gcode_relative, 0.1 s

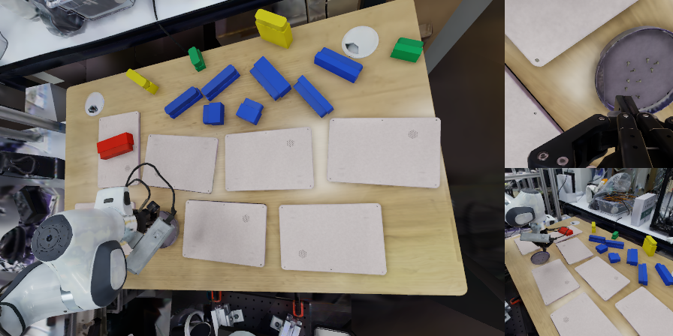R 353 278 71, -3 19 -98, -83 54 14, 2. Camera 459 -199 700, 9 28 -95, 7 -96 -28

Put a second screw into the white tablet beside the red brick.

G91 G1 X15.5 Y3.1 Z3.8 A2.0 B2.7 C-6.1 S0.3
